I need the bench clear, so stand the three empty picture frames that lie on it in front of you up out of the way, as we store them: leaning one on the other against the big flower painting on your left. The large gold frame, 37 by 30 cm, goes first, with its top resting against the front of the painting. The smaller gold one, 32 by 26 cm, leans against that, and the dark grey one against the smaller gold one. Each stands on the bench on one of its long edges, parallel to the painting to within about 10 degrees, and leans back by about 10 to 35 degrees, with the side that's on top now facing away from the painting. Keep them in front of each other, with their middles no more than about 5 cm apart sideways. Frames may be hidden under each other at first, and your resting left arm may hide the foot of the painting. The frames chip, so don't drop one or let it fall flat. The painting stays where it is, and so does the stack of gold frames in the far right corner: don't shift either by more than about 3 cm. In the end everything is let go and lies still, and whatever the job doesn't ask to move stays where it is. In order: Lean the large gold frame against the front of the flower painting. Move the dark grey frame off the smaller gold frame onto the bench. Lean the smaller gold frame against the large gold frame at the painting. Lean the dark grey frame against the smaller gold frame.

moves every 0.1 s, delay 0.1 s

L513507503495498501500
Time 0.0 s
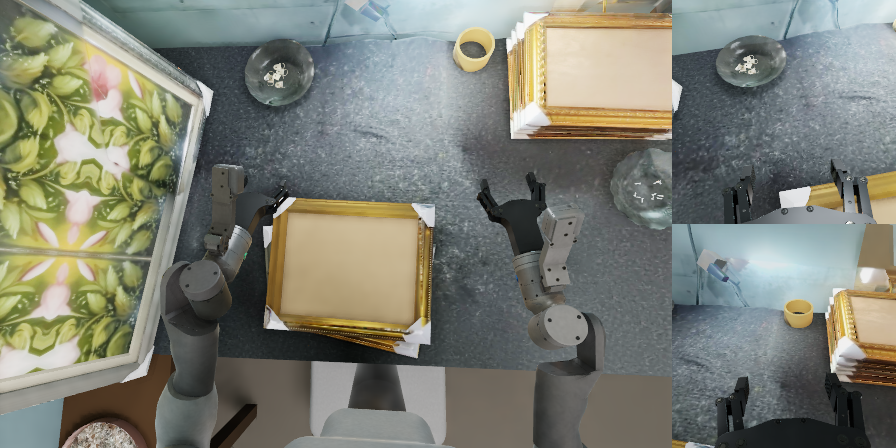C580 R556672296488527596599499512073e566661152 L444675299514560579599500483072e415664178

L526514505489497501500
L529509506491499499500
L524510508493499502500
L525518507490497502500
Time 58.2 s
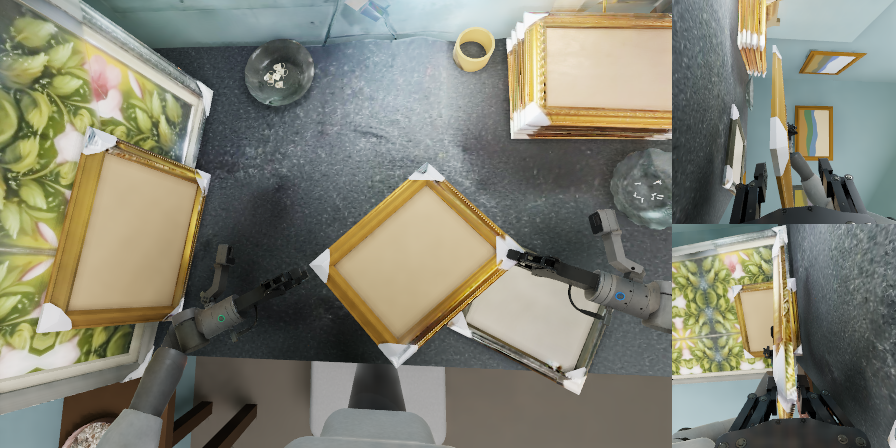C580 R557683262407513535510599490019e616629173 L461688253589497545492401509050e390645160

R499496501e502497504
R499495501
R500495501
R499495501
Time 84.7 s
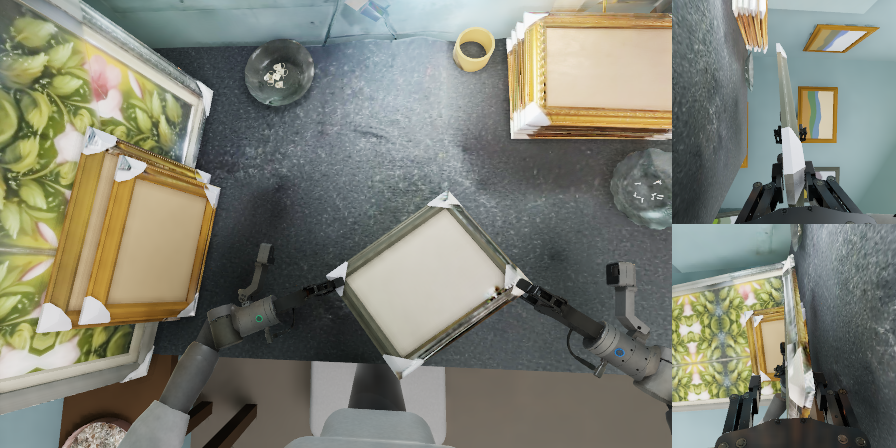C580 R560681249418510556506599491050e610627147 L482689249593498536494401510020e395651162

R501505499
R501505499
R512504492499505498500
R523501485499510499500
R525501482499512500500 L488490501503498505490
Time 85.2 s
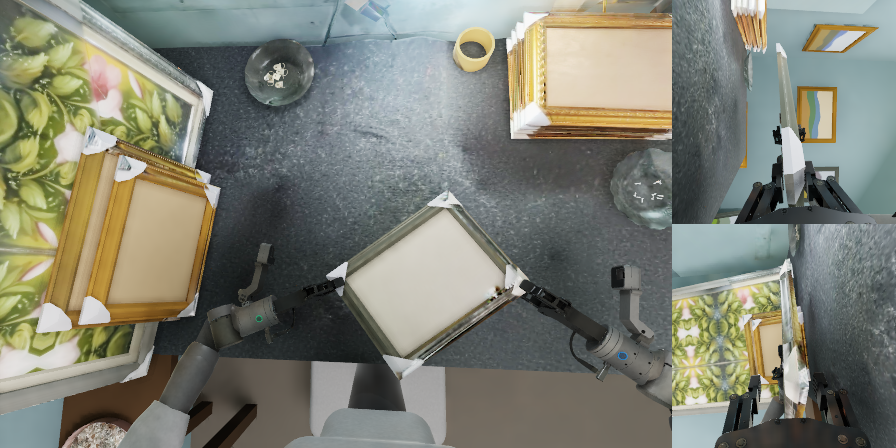C580 R563681247420511559506599490050e610626145 L482689249593497536493401510020e395650162

R522501483499512500500 L476482501506495510490
R516501487499510499500 L477482501506496509490
R513504488500510499500 L478482498505496509490
R512505489500512500500 L474480500506495512490
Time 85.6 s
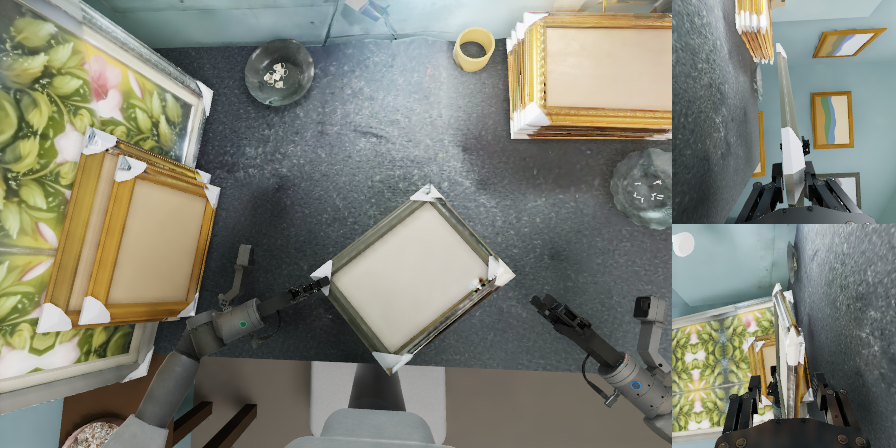C580 R571681242430511571505599489050e605621135 L475683250591505541504400503020e389643157

R509505490499510500500 L478482500505496510490
R509505491499510500500 L479482499506496509490
R511505490500512500500 L474480499507495511490
R509505490499510500500 L478484499505496510490
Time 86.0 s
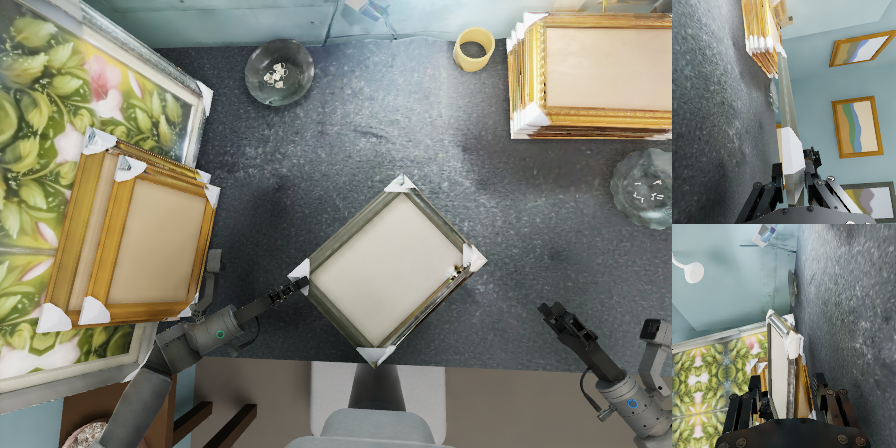C580 R575683238444511582503599489050e599620128 L463674251586515549521402493020e384631150

R504503495499504499500 L478484498505496510490
R502501499 L473481499507495512490
L478485500506495510490
L477487499505495510490e512490476
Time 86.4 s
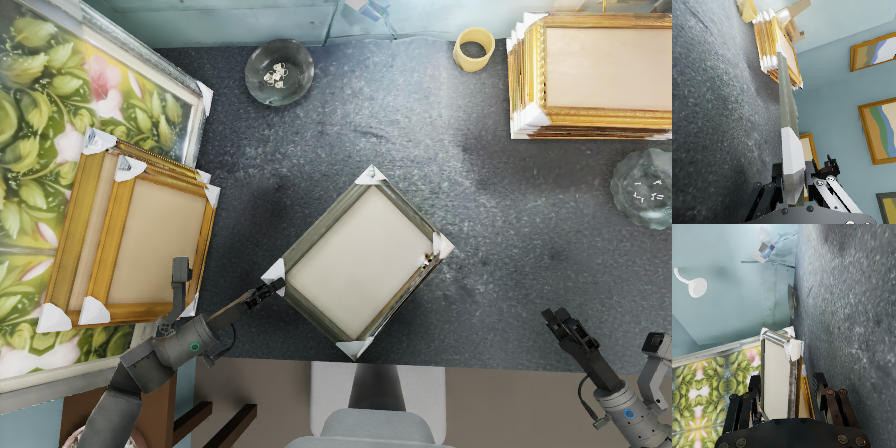C580 R576683237447511584502599488050e596620125 L454668251580523556535407487020e384622142

R500502499 L472485498507494512490
R500502499 L477487500505495509490
L477488498505495509490
L471488496507494512490
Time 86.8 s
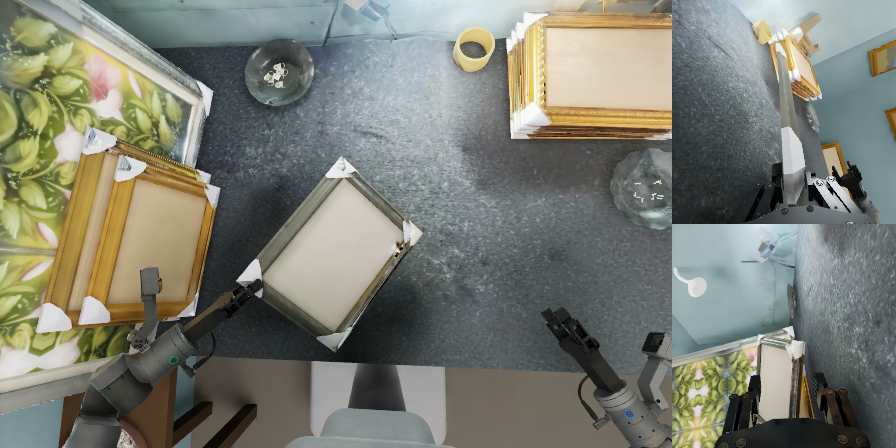C580 R576683236447511584503599488050e596620125 L446664250573528562547413484020e388619134

L477491497506495509490
L477492496506495509490e523503480
L470492494507494513490e531505477
L477493498505494508490
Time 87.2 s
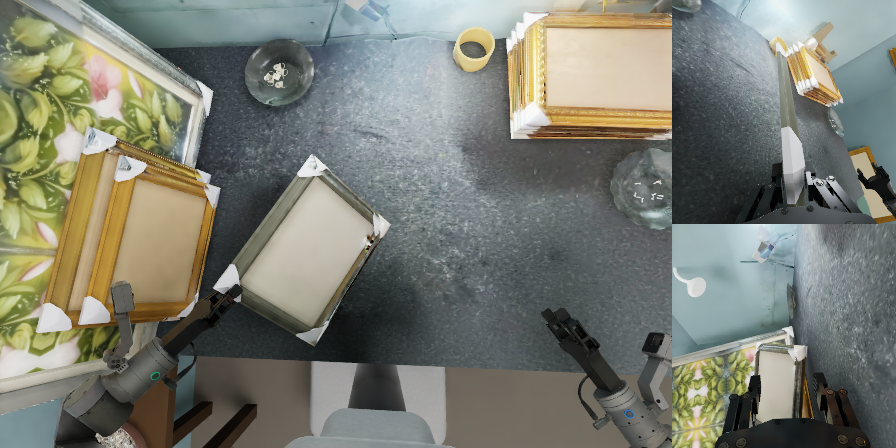C580 R576683236447512584503599488050e596620125 L433661248562534571563425480020e397616125

L478495496506495508490
L471495493508495513490
L462498490508492515490e536504481
L464500489508492515490e540510483
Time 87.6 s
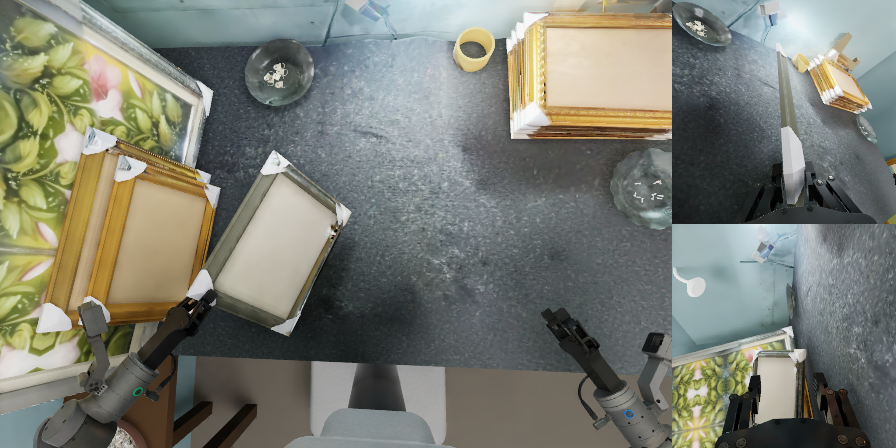C580 R576683236447512584503599488050e596620125 L423660245552536578576439478020e406616119

L477498495506494508490
L477499494506495508490
L470502490508494512490
L475504492505494509490e524510495
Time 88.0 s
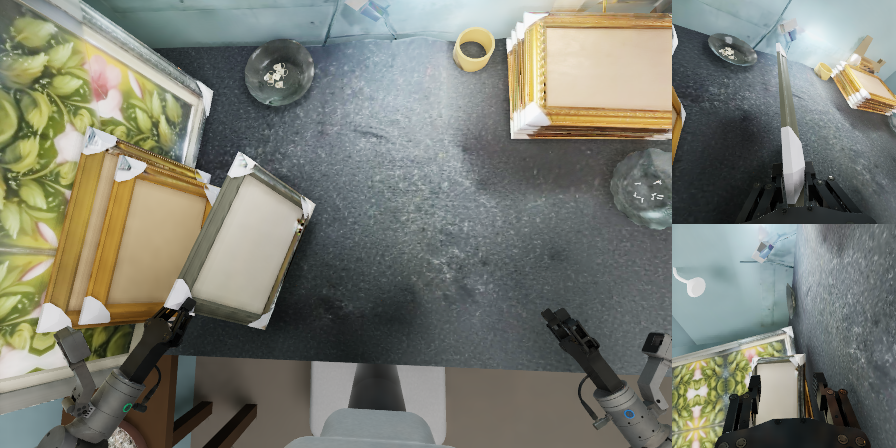C580 R576683236447512584503599488050e596620125 L414659242542534584584451478020e415618115

L479503492504495508490e524514497
L477499494506495509490
L474501493506494509490
L485501496503497505490
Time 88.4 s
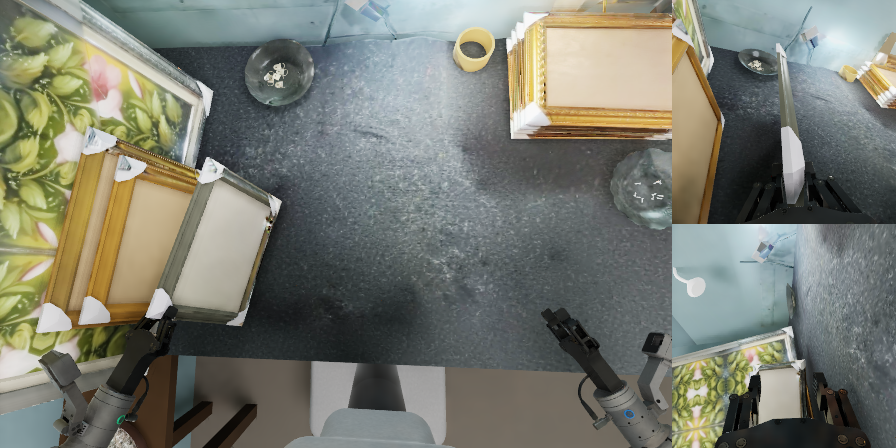C580 R576683236447512584503599488050e596620125 L405661239532533589591464480020e424621113

L488501497502497504490
L487501496503497505490e510507500
L486501496503497505490e511507501
L488500498503497504490
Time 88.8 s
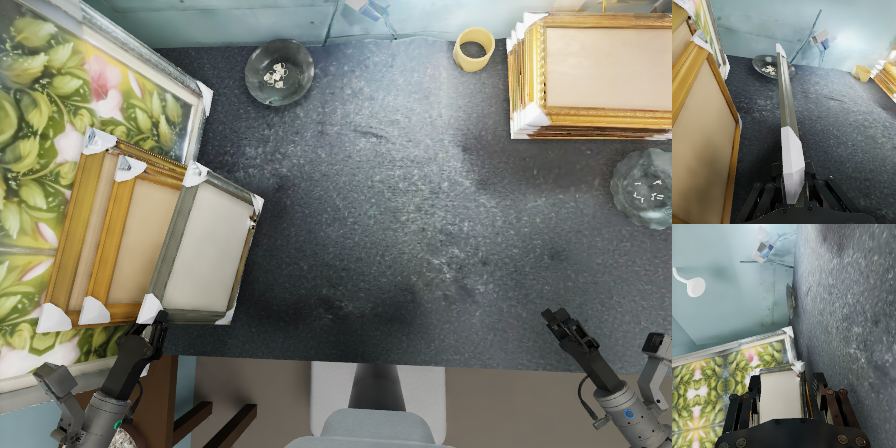C580 R576683236447512584503599488050e596620125 L400662237527531591594470482020e427622113

L490499498502498504490
L491500497502498503490
L490500498502498503490
L490501498502497503490
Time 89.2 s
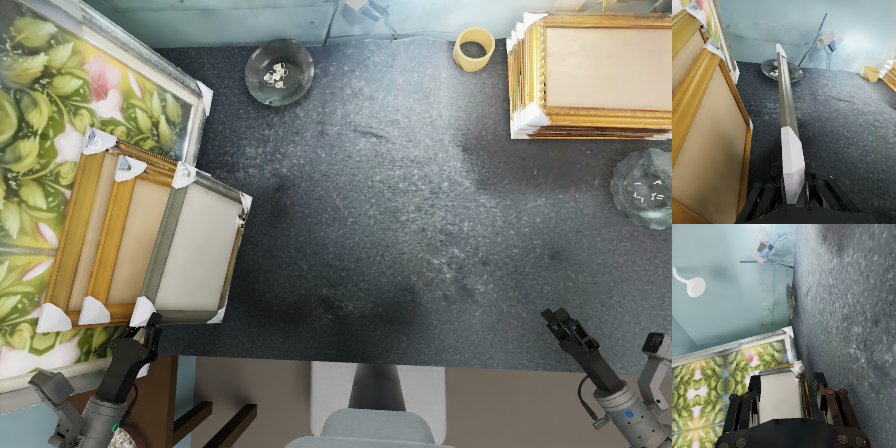C580 R576683236447512584503599488050e596620125 L397662236524530592595475483020e429623113

L493500498502498503490
L495500499
L497500500
L498499501
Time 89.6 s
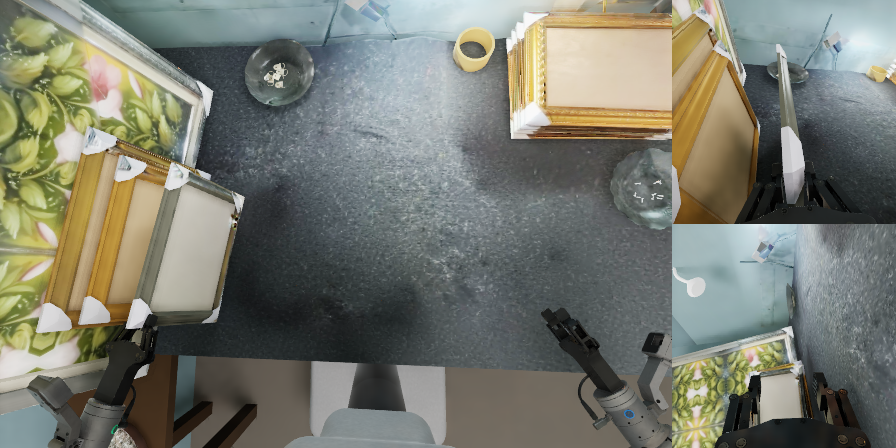C580 R576683236447512584503599488050e596620125 L395662236522529593596478484020e430623113

hold
hold
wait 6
L490508499501500500490
L480517498503499501490
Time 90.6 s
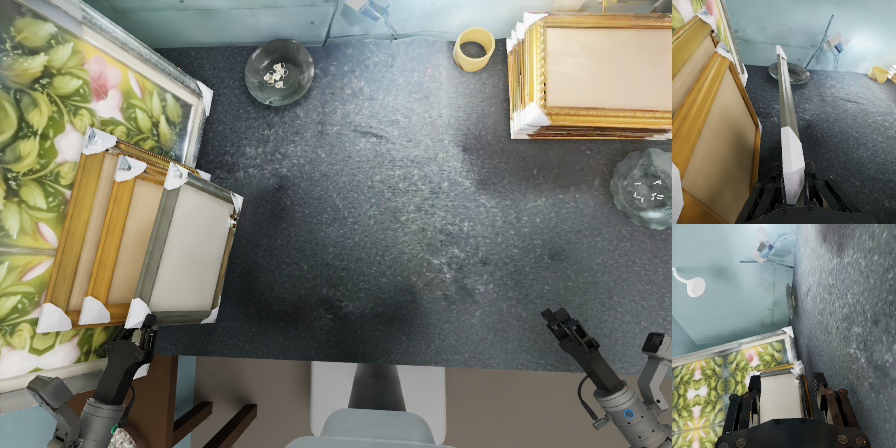C580 R576683236447512584503599488050e596620125 L394662236521528594596478484020e429624113

L476523497503499500490
L479522497503499500490
L487518498
L494514498501499499490e493502502
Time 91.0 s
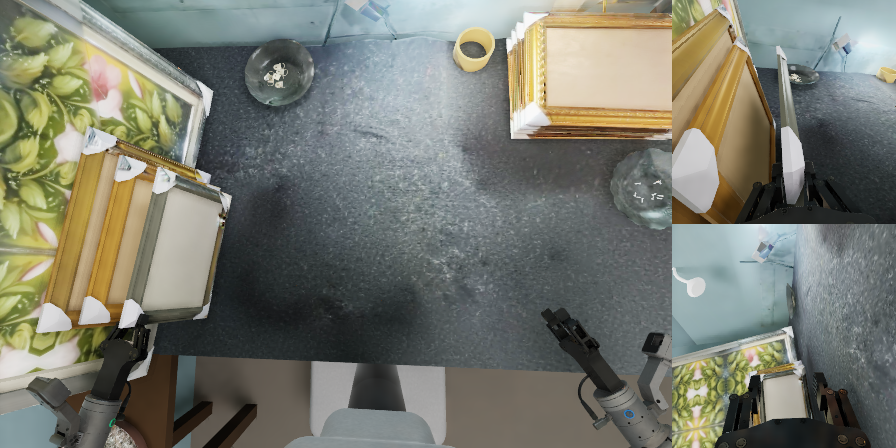C580 R576683236447512584503599488050e596620125 L386670235520524595597480485020e426629116

L498508498500500498514e494498500
L499506498499500498507
L497505499497495497512
L493506499495489495505
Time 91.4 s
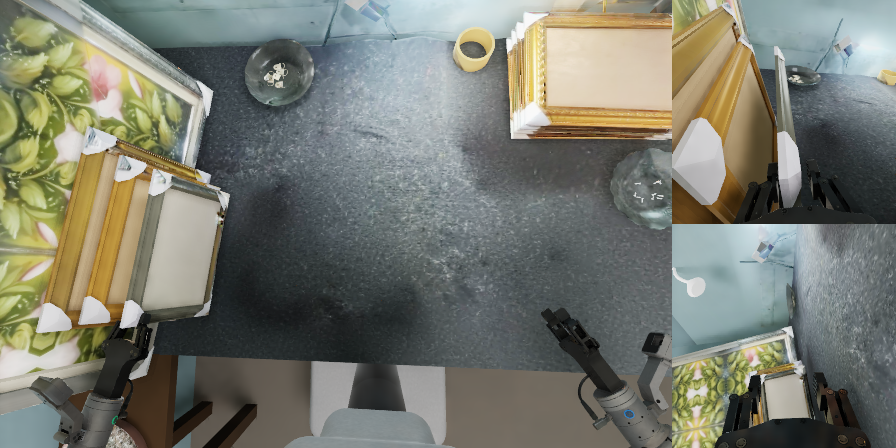C580 R576683236447512584503599488050e596620125 L384671235517523596597478488028e426629116

L494505499495488494505
L495505498495488494500e510491494
L497504489496493496500e506485492
L500504479497498499500
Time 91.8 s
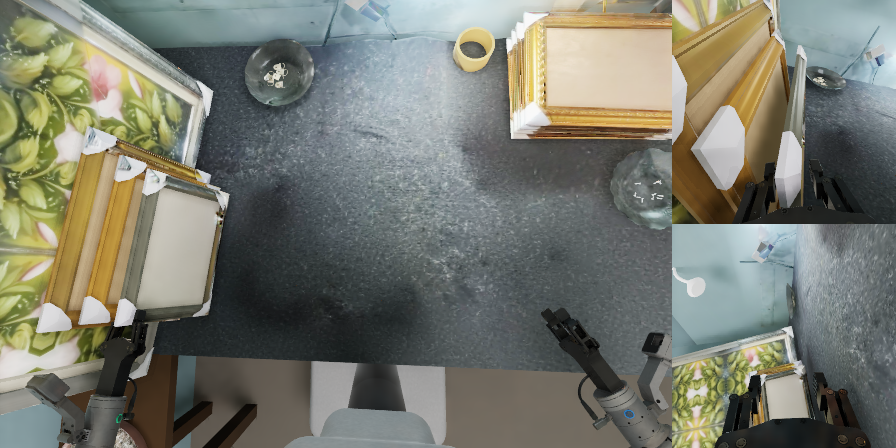C580 R576683236447512584503599488050e596620125 L382672235505527596596472503033e429627115

L498505474
L497505473
L510505476499500499506
L525505479499500499506
